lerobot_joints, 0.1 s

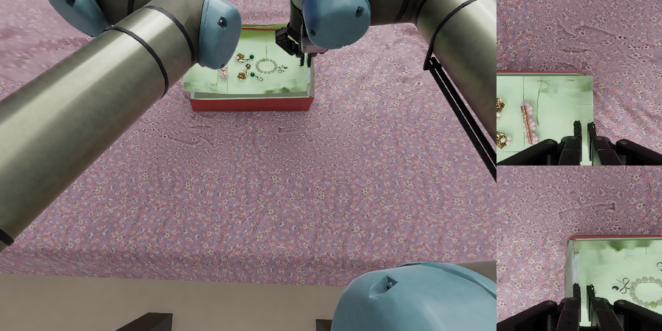R joints 96 -59 78 -109 -95 5, 670 -125 108, 0 -8 -100, -3 100 -8, 9. L joints 64 -62 81 -110 -91 -28, 660 129 119, 0 0 -100, -4 100 0, 8. Camera 260 -22 683, 28 2 -96, 4 -100 -1
{"right_j1.pos": 95.9, "right_j2.pos": -59.2, "right_j3.pos": 78.3, "right_j4.pos": -109.2, "right_j5.pos": -95.3, "right_j6.pos": 4.7, "right_grip.pos": 10, "left_j1.pos": 63.9, "left_j2.pos": -61.9, "left_j3.pos": 81.0, "left_j4.pos": -109.7, "left_j5.pos": -90.6, "left_j6.pos": -27.9, "left_grip.pos": 10}

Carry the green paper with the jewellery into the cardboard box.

{"right_j1.pos": 97.9, "right_j2.pos": -56.6, "right_j3.pos": 79.5, "right_j4.pos": -112.4, "right_j5.pos": -99.6, "right_j6.pos": 6.7, "right_grip.pos": 0, "left_j1.pos": 63.9, "left_j2.pos": -60.7, "left_j3.pos": 82.9, "left_j4.pos": -112.8, "left_j5.pos": -90.5, "left_j6.pos": -27.9, "left_grip.pos": 0}
